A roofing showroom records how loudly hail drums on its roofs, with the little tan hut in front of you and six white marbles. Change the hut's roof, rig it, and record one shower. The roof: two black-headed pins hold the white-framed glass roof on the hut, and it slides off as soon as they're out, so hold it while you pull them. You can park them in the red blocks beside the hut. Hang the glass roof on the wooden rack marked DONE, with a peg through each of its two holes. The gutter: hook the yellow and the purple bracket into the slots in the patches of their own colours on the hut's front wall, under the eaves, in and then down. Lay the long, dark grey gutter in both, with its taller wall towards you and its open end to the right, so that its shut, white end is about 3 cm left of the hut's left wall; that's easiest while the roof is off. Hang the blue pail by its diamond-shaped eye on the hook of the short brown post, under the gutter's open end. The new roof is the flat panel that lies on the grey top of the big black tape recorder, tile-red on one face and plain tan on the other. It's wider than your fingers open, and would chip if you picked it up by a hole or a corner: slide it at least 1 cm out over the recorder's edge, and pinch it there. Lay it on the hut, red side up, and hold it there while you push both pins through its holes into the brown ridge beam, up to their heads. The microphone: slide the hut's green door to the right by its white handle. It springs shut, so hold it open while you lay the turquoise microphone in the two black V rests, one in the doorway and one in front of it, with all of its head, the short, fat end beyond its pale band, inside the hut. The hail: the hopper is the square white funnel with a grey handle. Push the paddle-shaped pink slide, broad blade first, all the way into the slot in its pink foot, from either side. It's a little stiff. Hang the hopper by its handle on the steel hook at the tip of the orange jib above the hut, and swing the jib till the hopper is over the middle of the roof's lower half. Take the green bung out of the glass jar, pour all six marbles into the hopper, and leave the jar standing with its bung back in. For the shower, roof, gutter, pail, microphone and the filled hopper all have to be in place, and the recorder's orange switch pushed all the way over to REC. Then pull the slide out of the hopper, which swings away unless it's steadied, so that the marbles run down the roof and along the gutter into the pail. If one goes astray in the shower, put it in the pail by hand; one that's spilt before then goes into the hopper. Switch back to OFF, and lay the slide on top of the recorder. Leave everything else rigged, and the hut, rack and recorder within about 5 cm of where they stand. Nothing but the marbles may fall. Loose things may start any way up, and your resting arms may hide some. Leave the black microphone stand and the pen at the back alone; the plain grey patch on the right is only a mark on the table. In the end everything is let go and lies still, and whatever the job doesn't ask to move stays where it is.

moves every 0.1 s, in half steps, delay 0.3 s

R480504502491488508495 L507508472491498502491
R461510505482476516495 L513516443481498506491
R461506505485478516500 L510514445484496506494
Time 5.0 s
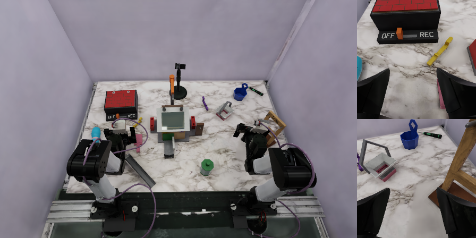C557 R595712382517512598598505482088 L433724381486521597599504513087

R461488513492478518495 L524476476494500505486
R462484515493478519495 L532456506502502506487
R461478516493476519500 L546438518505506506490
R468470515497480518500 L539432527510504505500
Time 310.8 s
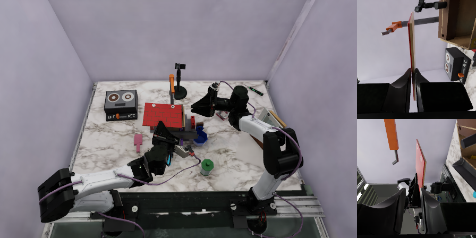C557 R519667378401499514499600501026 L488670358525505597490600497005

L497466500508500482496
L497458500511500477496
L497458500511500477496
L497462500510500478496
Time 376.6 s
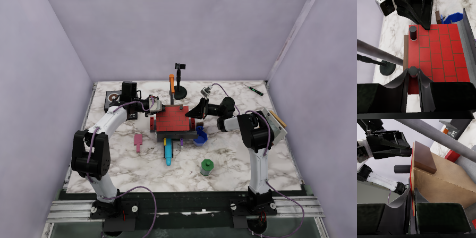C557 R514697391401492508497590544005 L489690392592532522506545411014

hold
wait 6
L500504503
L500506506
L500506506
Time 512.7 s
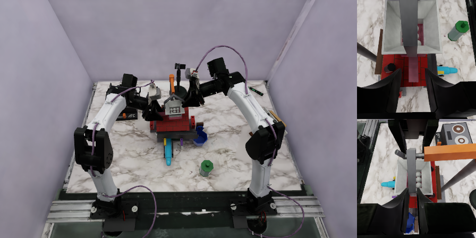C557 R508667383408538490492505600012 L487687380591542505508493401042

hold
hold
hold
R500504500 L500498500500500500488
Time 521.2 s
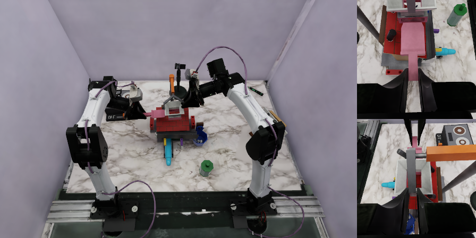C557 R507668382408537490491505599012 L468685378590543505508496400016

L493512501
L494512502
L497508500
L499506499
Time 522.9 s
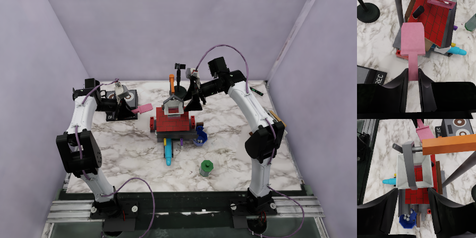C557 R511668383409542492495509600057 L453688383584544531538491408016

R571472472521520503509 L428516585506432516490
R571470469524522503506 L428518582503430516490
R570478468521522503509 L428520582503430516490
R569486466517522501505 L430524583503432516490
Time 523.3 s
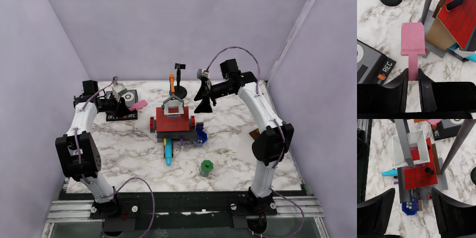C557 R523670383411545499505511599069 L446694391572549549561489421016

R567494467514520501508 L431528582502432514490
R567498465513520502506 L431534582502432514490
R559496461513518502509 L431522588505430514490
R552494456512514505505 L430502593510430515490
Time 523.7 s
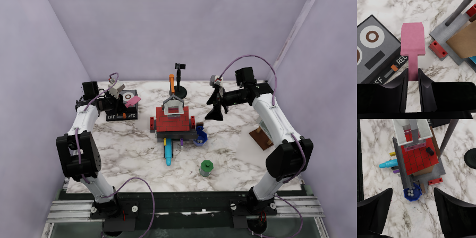C557 R536671377414549513517505598078 L438699400554554564580490441016

R527484471514506507500 L429498592510430515490
R509482486512502508500 L426492595513430515490
R496482498512498508500 L432490595516438515490
R493486501509496508500 L443490593518446514490
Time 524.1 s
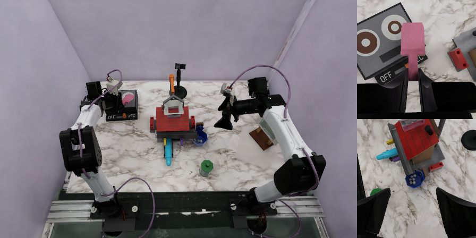C557 R546674370417551523528504596087 L431706408533560572593492464016

R492486499509496508500 L457498570516460512490
R492484499509496508500 L469500549515470511490
R492484499509496508500 L477500531514478509490
R492484499509496508500 L481498527515482508490
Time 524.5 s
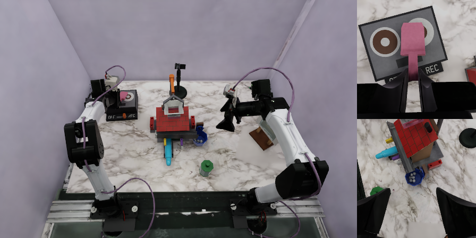C557 R548674369418551525530502595087 L424711417514564576599496486016

R492484499508496509500 L486500523514486507490
R490484498508494509500 L486508520511486506490
R490482498509494510500 L489510521511488506490
R490482498509494510500 L487510522512488508490
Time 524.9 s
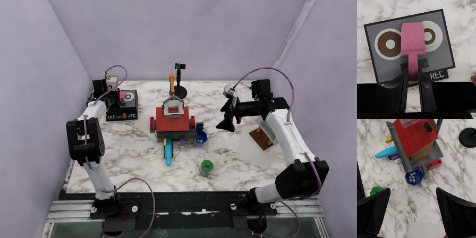C557 R548674369418551525530502595087 L423713419509563577600497491016

R490482498508494509500 L487506522512488508490
R490482498508494509500 L489504521512488508490
R490482498508494509500 L487506519509488508490
R490484498508496509500 L488506516508488506490
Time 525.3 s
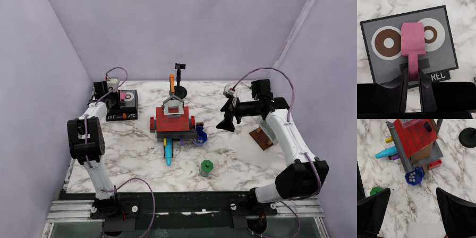C557 R548674369418552525530502595087 L422716419509564577600497491016

R490482498508496509500 L489504515508488506490
R490484498508496509500 L489504512508488506490
R492484497508494509500 L489504512507488507490
R492484497508494509500 L489504512507488507490
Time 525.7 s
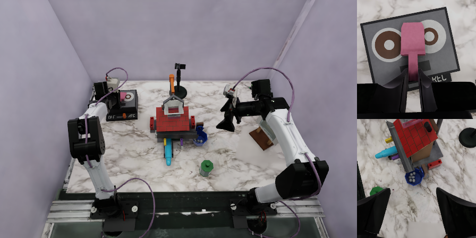C557 R548674370418551525530502595087 L422717420509562578600497491016

R490484495508494509500 L489502512505488506490
R490484495508496509500 L488504511505488506490
R490484495508496509500 L488504511505488506490
R490484495508496509500 L489502512505488506490
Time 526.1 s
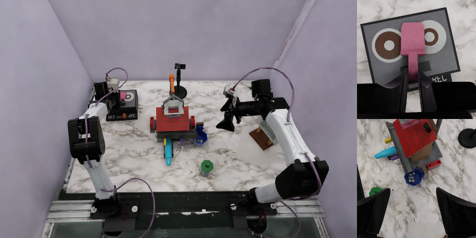C557 R548674370418551525530501595087 L422717420508562578600497491016

R492484494508494509500 L488504511505488506490
R492482494508494509500 L489502512505488506490
R492482494508494509500 L488504511505488506490
R492482494505496509500 L488504511505488506490
R492482494505496509500 L489504512505488506490
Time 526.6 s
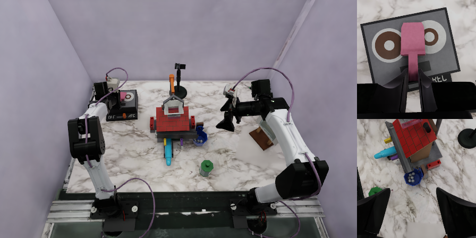C557 R548674370418551525530501595087 L422717420508562578600497491016

R492482494505496509500 L488504511505488506490
R492482494508494509500 L488502511505488506490
R492482494508494509500 L489502512505488506490
R492484494507494507500 L488504511505488506490
R492484494505496509500 L488504511505488506490
R492484494505496509500 L488502511505488506490
R492484494505496509500 L489504512505488506490
R492484494507496507500 L488502511505488506490
R492484494507496507500 L488504511505488506490
R493486495507496507500 L488502511505488506490
R493490495504496507500 L488504511505488506490
R495494497502496506500 L488502511505488506490
R495494497502496506500 L489502512505488506490
R495492497502496506500 L489502512505488506490
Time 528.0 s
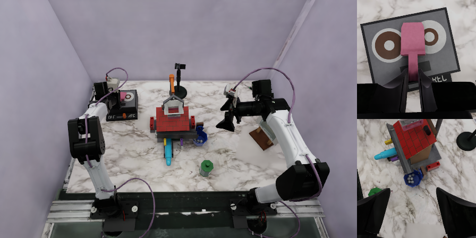C557 R547673370417550526530499595087 L422717420508562578600497491016

R495492497501496504500 L488502511505488506490
R495494497501496504500 L488502511505488506518
R496494498 L489502512505488506518
R495494497 L489502512505488506516
R495494497 L488500511507488507500
R495494497 L488500511507488507500
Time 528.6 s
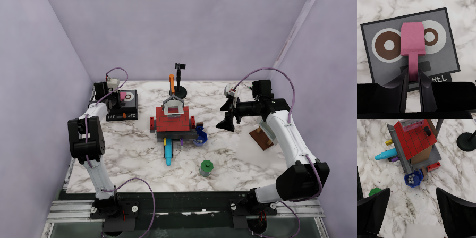C557 R547672370417549526529500596087 L422717420509562578600497491023

R496494498 L488500511507488507500
R495494497 L488500511507488507500
R496494498 L489490512507488507516
R496494498 L489480512507488505516
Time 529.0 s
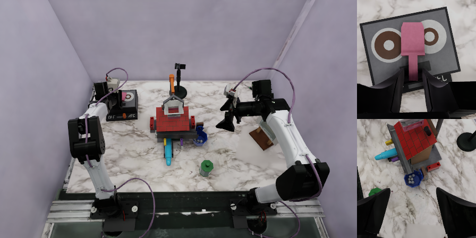C557 R547672369417549526529500596087 L422717420509562578600497491032

R497494500 L494480481503490503514
R497496500 L496480453501492501500
R497496500 L495462437508488503500
R497494500 L494444433514484504500
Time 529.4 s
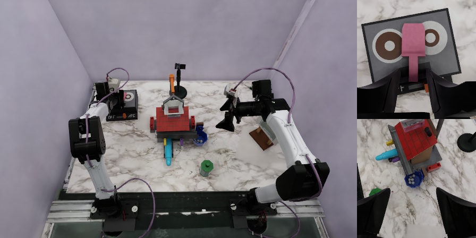C557 R547672369416549525529500596087 L422717421506562578600499493048

R497496500 L499444453527476503500
R497496500 L507444478542470503500
R497496500 L517472495544472504500
R497496500 L519492507540474502500
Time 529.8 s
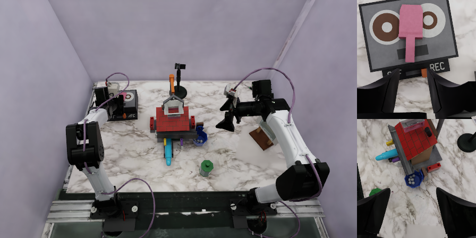C557 R547672369416549525529500596087 L423718411504563578600498496050

R497496500 L510492518535476504500
R497496500 L500490524530480503500
L494496527523484501500
L493504522517488501500
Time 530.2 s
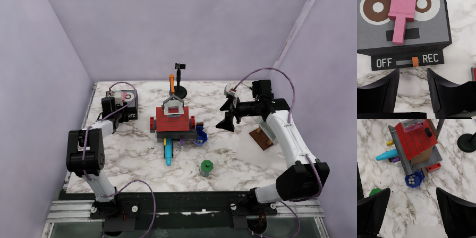C557 R547672369416548525529500596087 L429722404498556583600499504050

L493508517511490501500
L496500514510492502500
L495494518510492502500
L493494519510494502500
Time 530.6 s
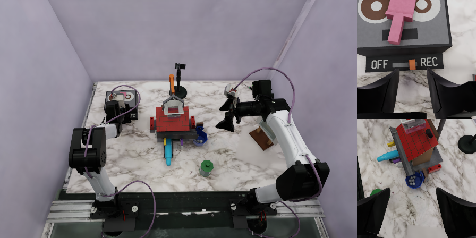C557 R546672369415547524528500596087 L430725406494552585600499508050

L492496521508494503500
L491496524507494502500
L491492526508496503500
L490482528510496502500
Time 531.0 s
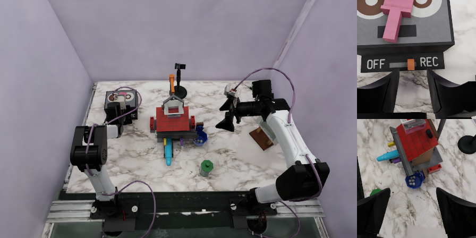C557 R546672369415547524528500596087 L430728406494552585600499508050

L490472531513496502500
L490472531513496502500
L490472531513496502500
L490472531513496502500
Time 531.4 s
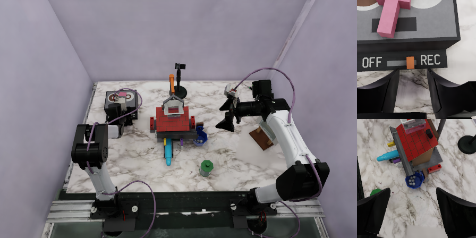C557 R546672369415547524528500596087 L430732406494554584600499508050

L490472531513496502500
L491472529513496502500
L491472529513496502500
L491472529513496502500
L487462519513494502500
L485454510513494502500
L484458515513494502500
L486462520513494502500
L489466523513496502500
L488470529513496502500
L488470529513496502500
L488468529513496502500
L488468529513496502500
L488468529513496502500
L488468529513496502500
L488468529513496502500
L488470529513496502500
L488468529514496504500
L488468529514496504500
L489466512514496504500
L489464502514496504500
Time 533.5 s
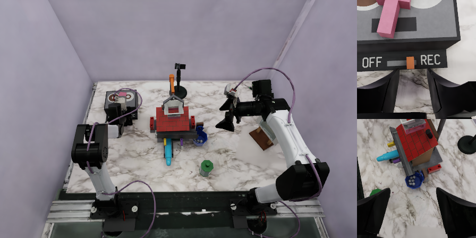C557 R546672369415547525528500596087 L430732406494554584600499508050

L489462494514496504500
L490456485514496504500
L489448478513496502500
L489438494513496502500
L488436508513496502500
L490454509508496503500
L488464508505496503500
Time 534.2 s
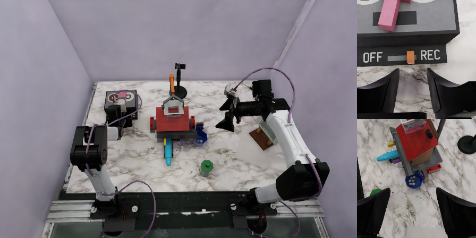C557 R546672369415547525528500596087 L430730403494553584600499508050

L490462509508496503500
L490462509508496503500
L488462511508496503500
L488462511508496503500
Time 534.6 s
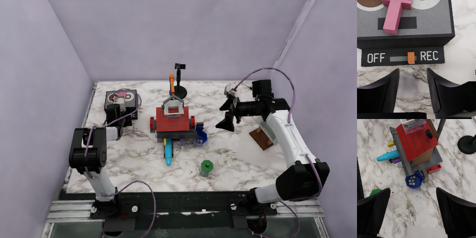C557 R546672369415547525528500596087 L430728403493553585600499508050

L488460511510496502500
L489460512510496502500
L489460512510496502500
L489460512510496502500
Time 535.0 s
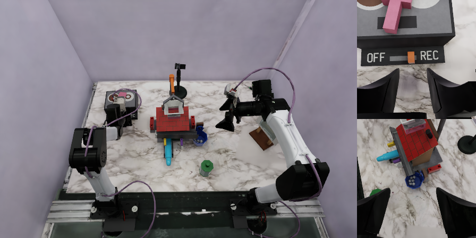C557 R546672369415547525528500596087 L430728403494553584600499508050

L489460512510496502500
L489460512510496502500
L490462509510496502500
L491470508508496503500
L494484502
L496496501
L496500501
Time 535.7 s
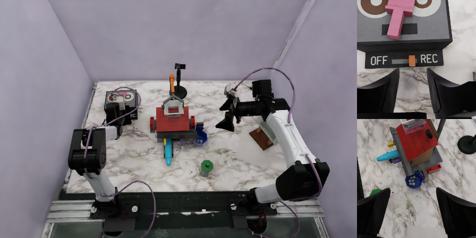C557 R546672369415547525528500596087 L430725404493550586600499509050

hold
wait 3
L493508517503498503500
L492518534505498503500
L490522540507500502500
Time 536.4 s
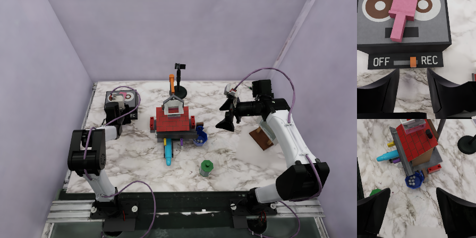C557 R546672369415547525528500596087 L429724404492550586600499509050

L489532539503502500500
L479530521
L470520511500506500500
L464514505501506501500
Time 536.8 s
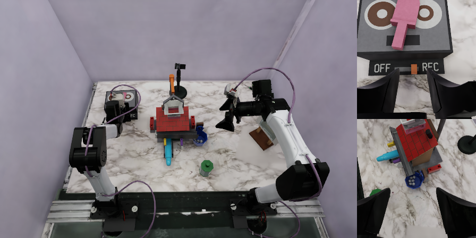C557 R546672369415547525528500596087 L428724408491547588599500510050

L464514502500508500500
L467514502500508500500
L469512501501508501500
L474512501501508501500
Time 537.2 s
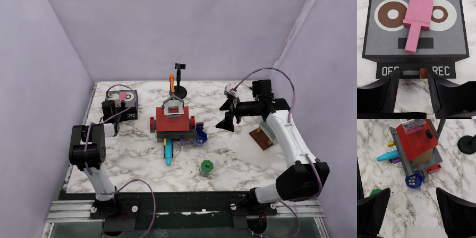C557 R546672369415547525528500596087 L422725410490547588599500512050

L480514502499506501500
L486518499
L486518499496502501500
L485520498
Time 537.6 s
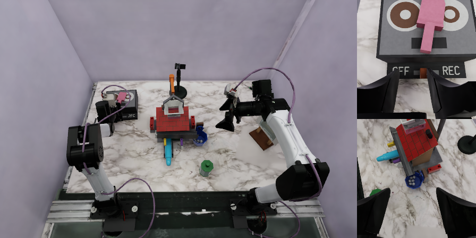C557 R546672369415547525528500596087 L417725409490547588599499511050

L483522496
L482524495494500500500
L485524495493500501500
L486524496493500501500
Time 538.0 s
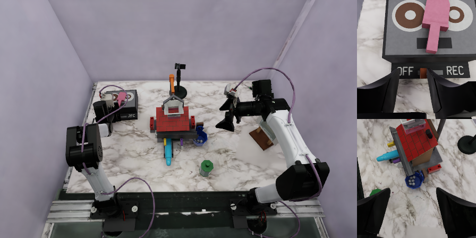C557 R546672369415547525528500596087 L415725409490547588599499511050

L486524496494500502500
L486524496494498502500
L486524496494498502500
L486524496494498502500
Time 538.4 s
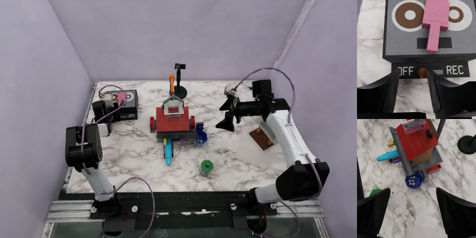C557 R546672369415547525528500596087 L415725409492547588599498510050

L486524496494498502500
L486524496494498502500
L486524496494498502500
L488524495494498502500
L486522493494498502500
L488518492496496504500
L488516492497496503500
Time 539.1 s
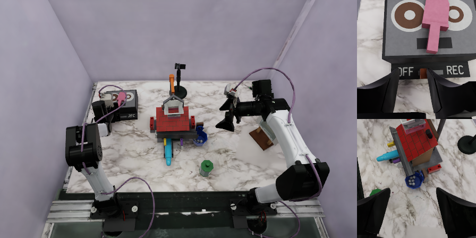C557 R546672369415547525528500596087 L415725409493547588600498509051

L488516492497496503500
L488516492496496504500
L488514492496496504500
L488514492496496504500
L488514492497496503500
L488514492497496503500
L486514491496496504500
L488516492494496502500
L488514492496496504500
L488514492496496504500
L488514492497496503500
L486514491496496504500
L501506486496496501500
L514498482496496501500
L515480460496496501507
L517464437494496502507
L521442415496500501511
L525424411500508500507
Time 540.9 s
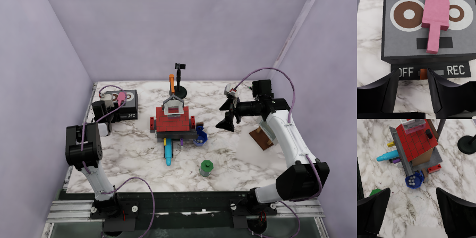C557 R546672369415547525528500596087 L415726409493548588600499509052

L530418407501518499513
L530426401499524499509
L539436396495532497515
L546440395493538495510
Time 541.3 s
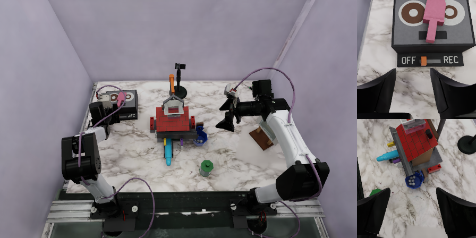C557 R546672369415547525528500596087 L415715400489546588599502511064

L551454401492538494513
L552468408488538492507
L552498435486532491505
L548516458486526491500
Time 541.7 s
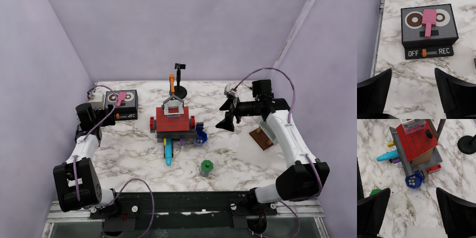C557 R546672369415547525528500596087 L414698388494541591600504504081

L542520479489520491500
L536512487495514491500
L532506491498512491500
L530504492499512493500
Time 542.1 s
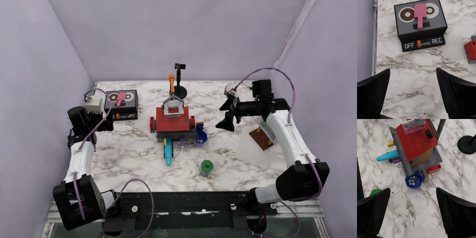C557 R546672369415547525528500596087 L416695379503545589600504495086

L530504492499512493500
L530504492499510493500
L529502493499510493500
L527502492499510493500
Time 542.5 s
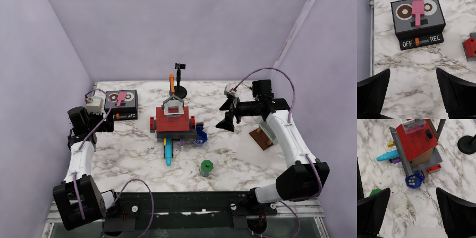C557 R546672369415547525528500596087 L417696379504546589600503494086

L527504492499510493500
L529502493499510493500
L529502493500510494500
L529502493500510494500
L529502493500510494500
L529502493499510493500
L529502493499510493500
L525502492500508494500
L523502493500508494500
L523502493500508494500
L522502494500508494500
L522502494500508494500
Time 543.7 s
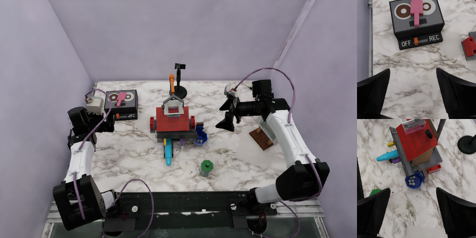C557 R546672369415547525528500596087 L417696379505546589600503493086

L522502494500508494500
L522502494500508494500
L522502494499508496500
L522502494499508496500
L522502494499508496500
L522502494500506494500
L522502494500506494500
L522502494500506494500
L519502494500506494500
L519502494499506496500
L516502494499506496500
L516502494499506496500
L516502494499506496500
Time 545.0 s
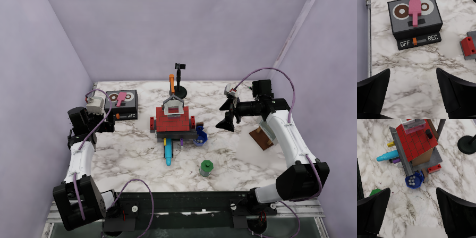C557 R546672369415547525528500596087 L418696378506546589600502492086

done
